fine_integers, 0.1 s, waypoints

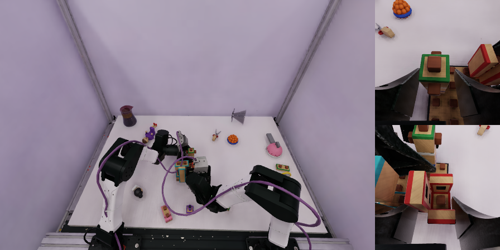R 301 -16 58, 94 11 -32, 12 -99 -1, 57. L 396 1 63, 8 -98 -18, -100 -8 0, 60. Camera -126 16 825, 70 2 -71, 2 -100 -1
30087,-1637,5789,-24872,-1377,-17919,5747,39550,130,6317,14021,-12987,11730,5984

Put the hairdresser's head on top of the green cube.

26429,-2516,8562,-24229,-2357,-17756,5675,39831,1484,7965,13479,-13129,12136,5994
